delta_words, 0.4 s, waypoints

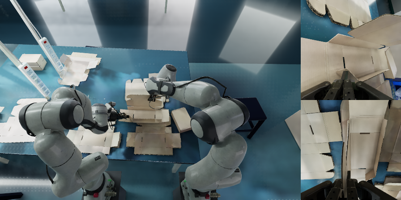R 5 977 675, -34 94 1, -2 1 -100, 3. L -163 1095 592, 73 61 31, 67 -73 -13, 0. Camera 1170, 1 83 56, 100 -1 0

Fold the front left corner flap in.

R right 0 tipaway 0 close 3 L right 23 down 5 away 17 tipnear 2 cw 1
